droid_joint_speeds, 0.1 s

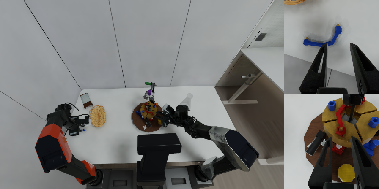R joints 35 90 -41 -25 19 -9, 295 -68 146, 52 76 -40, 82 -57 -1, 25. L joints 23 93 -70 52 -3 101, 255 433 78, 22 4 -98, -96 -18 -22, 30. Camera -75 21 831, 62 0 -79, -3 -100 -2

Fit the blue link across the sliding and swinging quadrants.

[0.00, 0.00, 0.00, 0.00, 0.00, 0.00, 0.72, -0.01, 0.01, 0.17, -0.21, 0.00, -0.01, 0.68]
